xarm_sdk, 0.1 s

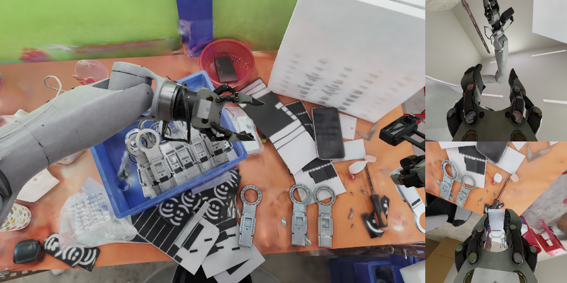R 341 -418 160, 8 12 -99, 53 -84 -6, 33. L 406 -65 326, -24 -97 1, 92 -22 34, 53. Camera 198 13 851, 30 0 -95, 1 -100 0
right.set_servo_cartesian([340.9, -418.3, 159.9, -176.7, -7.5, 31.9])
right.set_gripper_position(231)
left.set_servo_cartesian([406.2, -65.5, 326.3, 87.7, 70.3, -16.1])
left.set_gripper_position(376)

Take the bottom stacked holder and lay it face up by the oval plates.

right.set_servo_cartesian([338.7, -369.9, 209.2, -176.3, -16.4, 39.4])
right.set_gripper_position(140)
left.set_servo_cartesian([406.5, -65.3, 326.2, 87.8, 70.3, -16.0])
left.set_gripper_position(383)
